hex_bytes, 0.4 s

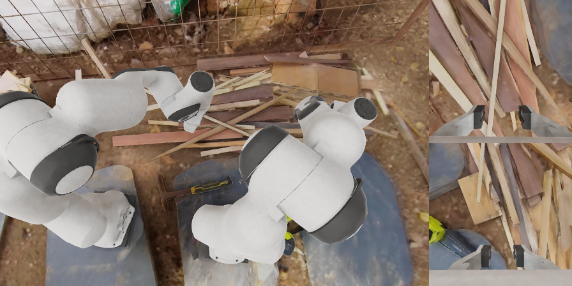R 418 918 244, 1 100 0, 29 0 96, 31. L -74 934 348, -13 99 4, -29 0 -96, 45. Camera 1098, 0 97 23, 100 0 0

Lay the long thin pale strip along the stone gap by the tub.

80080080080080080097B93078D82B80A84F8926E4
